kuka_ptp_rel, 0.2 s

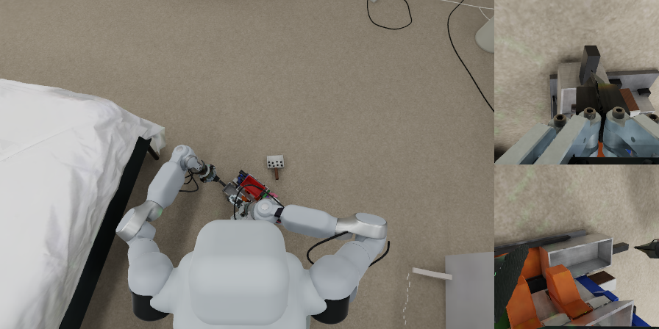R joints -22 53 -55 107 -40 -21 -43, 322 45 156, 25 44 -86, 59 64 50, 100. L joints 25 -64 15 -58 -149 24 -68, 468 132 77, -8 -42 -90, 83 -53 17, 0. Camera 43 -14 1495, 34 0 -94, 1 -100 0

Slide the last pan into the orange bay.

R: GRIP(101.0)
L: PTP_REL {A1 0.19, A2 0.59, A3 -0.37, A4 0.33, A5 1.06, A6 0.70, A7 2.63}
